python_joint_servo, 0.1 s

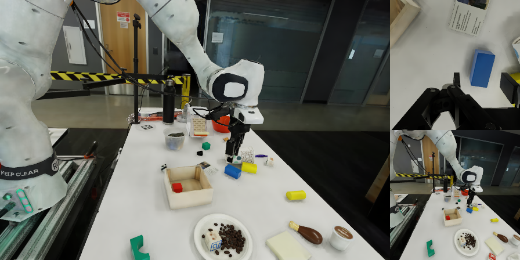R joints 3 26 4 -110 -2 137 48, 622 80 91, 0 2 -100, 63 77 2, 56. Camera 351 -505 463, 18 90 -40, 98 -16 9
arm.servo_j([0.051, 0.461, 0.075, -1.923, -0.030, 2.394, 0.840])
arm.gripper.move(0.056)

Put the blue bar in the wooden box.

arm.servo_j([0.081, 0.515, 0.052, -1.861, -0.047, 2.371, 0.941])
